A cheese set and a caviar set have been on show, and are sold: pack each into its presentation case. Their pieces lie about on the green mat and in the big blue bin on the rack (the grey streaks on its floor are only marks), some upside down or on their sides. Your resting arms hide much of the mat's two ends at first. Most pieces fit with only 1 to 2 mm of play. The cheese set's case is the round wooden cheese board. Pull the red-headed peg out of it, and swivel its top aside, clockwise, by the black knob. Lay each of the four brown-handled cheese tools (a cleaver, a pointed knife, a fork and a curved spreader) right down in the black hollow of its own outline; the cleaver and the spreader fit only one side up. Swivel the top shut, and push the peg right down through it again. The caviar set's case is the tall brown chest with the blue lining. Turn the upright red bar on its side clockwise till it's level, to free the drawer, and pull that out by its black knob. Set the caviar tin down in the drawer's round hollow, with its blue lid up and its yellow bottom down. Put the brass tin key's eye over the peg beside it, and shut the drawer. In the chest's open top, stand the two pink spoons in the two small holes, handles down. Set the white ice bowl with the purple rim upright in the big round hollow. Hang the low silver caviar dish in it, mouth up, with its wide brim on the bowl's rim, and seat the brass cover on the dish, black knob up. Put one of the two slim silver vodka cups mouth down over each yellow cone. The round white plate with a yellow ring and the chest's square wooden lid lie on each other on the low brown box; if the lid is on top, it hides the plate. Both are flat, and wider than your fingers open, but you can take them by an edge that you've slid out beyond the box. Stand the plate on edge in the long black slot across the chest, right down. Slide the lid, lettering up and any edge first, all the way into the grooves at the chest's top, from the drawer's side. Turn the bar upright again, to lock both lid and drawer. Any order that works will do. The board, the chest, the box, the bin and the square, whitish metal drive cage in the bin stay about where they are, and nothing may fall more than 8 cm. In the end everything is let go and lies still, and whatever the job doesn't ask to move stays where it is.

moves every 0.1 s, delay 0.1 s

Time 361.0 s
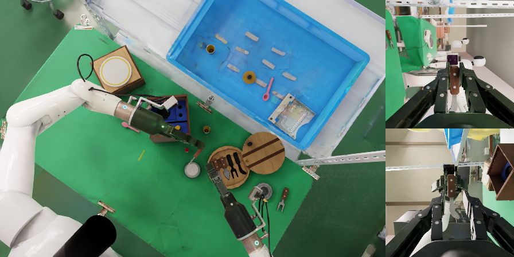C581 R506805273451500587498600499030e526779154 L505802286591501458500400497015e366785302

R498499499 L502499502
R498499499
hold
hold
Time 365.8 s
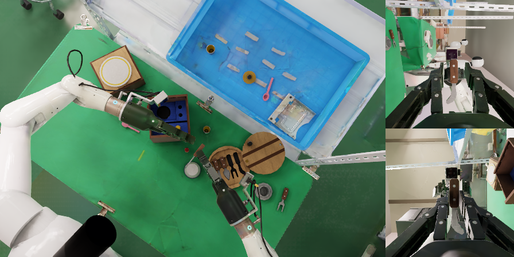C581 R499804283448499586496600499016e526782158 L497801290591501458500400498034e361784302

L495500502
L498500501
hold
hold
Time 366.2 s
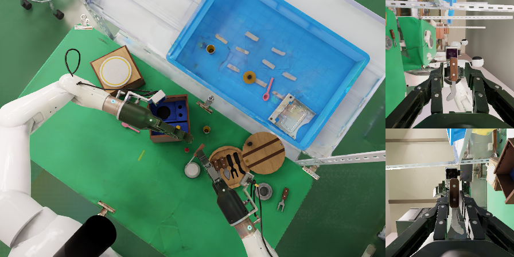C581 R499804283448499586496600499016e527781159 L495801291591501459500400498034e361784302

hold
R506510500497499492490
R512521500495499484490
R516525500494499480490
R515525500494498480490
R515524500494497481490
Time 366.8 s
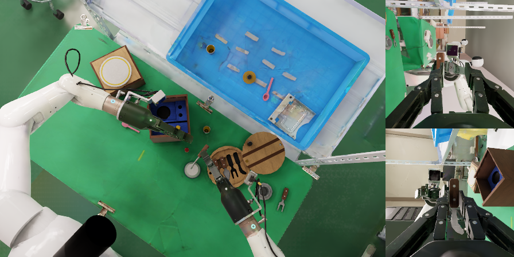C581 R504812283448516584517598492016e529776159 L495801291591501458500400498034e361784302

R515524500494497481490
R514524500495496480490
R515525500495495480490
R515525500495495481490
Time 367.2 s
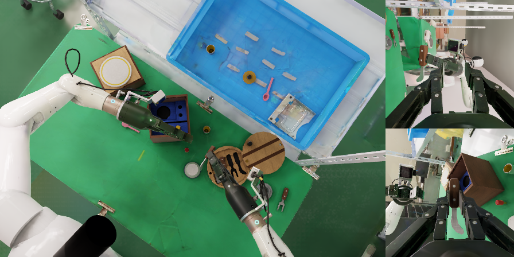C581 R510823283452536580544589486016e531770161 L495801291591501458500400498034e361784302

R514524501495494481490
R513524501495493481490
R513523502495493481490
R513524502495492482490
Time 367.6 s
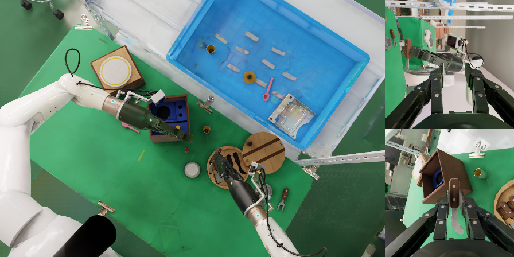C581 R517833283458554573567573484016e533765165 L495801291591501458500400498034e361784302

R513524501495492482490
R513524501495491482490
R513523501495491482490
R513523502495490482490
